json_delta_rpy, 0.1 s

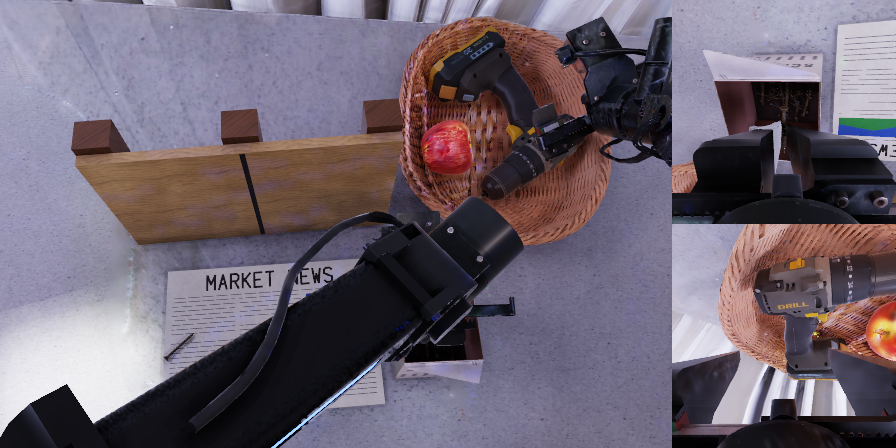R 570 -313 128, 63 9 -77, -36 91 -19, 83. L 299 -109 108, 13 -21 -97, 3 98 -20, 5. Camera 143 0 709, 42 -1 -91, -1 -100 1

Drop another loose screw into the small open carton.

{"right": {"grip": 1.00}, "left": {"position": {"x": 0.3, "y": -1.1, "z": -2.3}, "rotation": {"roll": 0.0, "pitch": -0.1, "yaw": 0.0}, "grip": 0.31}}
